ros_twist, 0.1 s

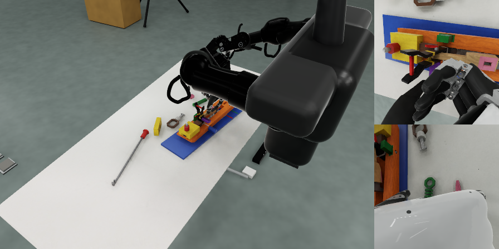R 512 -188 49, -13 66 -74, 92 -20 -34, 87, tips -34 88 226, -23 191 198, -40 120 158, -60 125 150, -80 130 142. L 346 -34 101, -2 35 -94, 1 -94 -35, 33, tips 36 121 223, 31 170 207, 41 123 159, 61 128 151, 82 134 144. Camera -118 796 841, 43 -62 -65, -82 -57 0

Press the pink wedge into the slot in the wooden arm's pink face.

right_twist: {linear: {x: 0.000, y: 0.000, z: 0.000}, angular: {x: 0.00, y: 0.00, z: 0.00}}
right_gripper: {position: 0.093}
right_thumb: {thumb_x: 0.000, thumb_y: 0.000, thumb_z: 0.000}
right_index: {index_x: 0.000, index_y: 0.000, index_z: 0.000}
right_middle: {middle_x: 0.000, middle_y: 0.000, middle_z: 0.000}
right_ring: {ring_x: 0.000, ring_y: 0.000, ring_z: 0.000}
right_little: {little_x: 0.000, little_y: 0.000, little_z: 0.000}
left_twist: {linear: {x: -0.020, y: -0.181, z: 0.032}, angular: {x: -1.17, y: 0.54, z: 0.81}}
left_gripper: {position: 0.040}
left_thumb: {thumb_x: 0.000, thumb_y: 0.000, thumb_z: 0.000}
left_index: {index_x: 0.000, index_y: 0.000, index_z: 0.000}
left_middle: {middle_x: 0.000, middle_y: 0.000, middle_z: 0.000}
left_ring: {ring_x: 0.000, ring_y: 0.000, ring_z: 0.000}
left_little: {little_x: 0.000, little_y: 0.000, little_z: 0.000}
